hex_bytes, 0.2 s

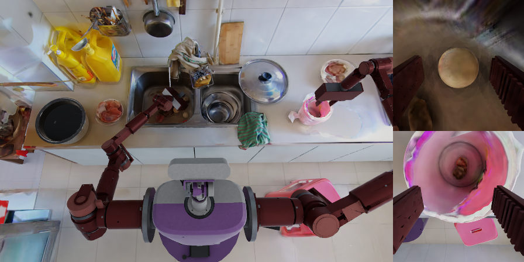R 611 1035 488, 0 100 0, 100 0 2, 58. L -91 1386 690, 47 79 40, 64 0 -76, 55. Camera 1221, -1 95 32, 100 1 0

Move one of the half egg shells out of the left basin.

8008008008008008006087F081F86A800800800659
